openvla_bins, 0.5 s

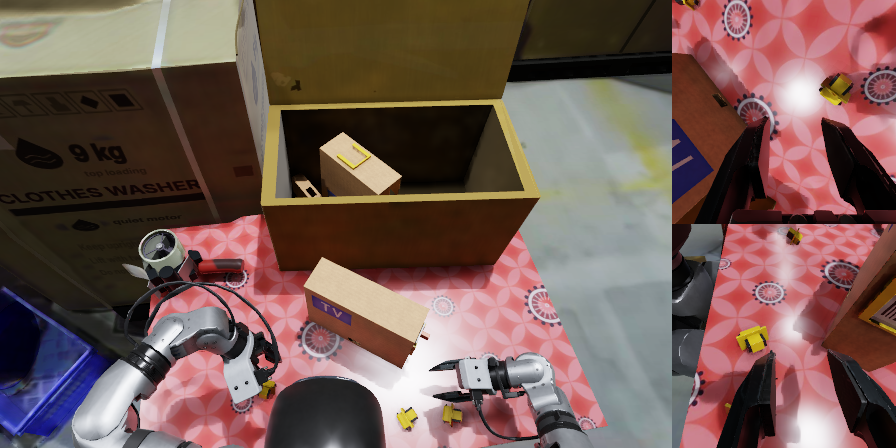R 192 303 782, -85 29 44, -6 -89 46, 40. L -128 262 768, 42 57 70, -87 47 14, 39. Camera 899, 0 -55 -83

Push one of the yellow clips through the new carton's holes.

119 146 127 127 135 56 125 120 149 133 150 123 195 125
